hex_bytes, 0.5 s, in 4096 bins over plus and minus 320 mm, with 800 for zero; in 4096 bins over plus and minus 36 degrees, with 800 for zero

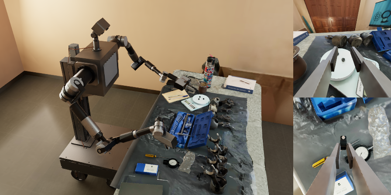R 132 1211 1214, 21 94 27, 77 0 -63, 11. L 400 1191 1858, 81 23 -53, -54 0 -84, 25. Base. Head 0 43. Camera 1304, 0 56 83, 100 0 0

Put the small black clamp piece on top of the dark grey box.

6DD8AA7A67748389AAFFF800800800800800800B2F800800804800800
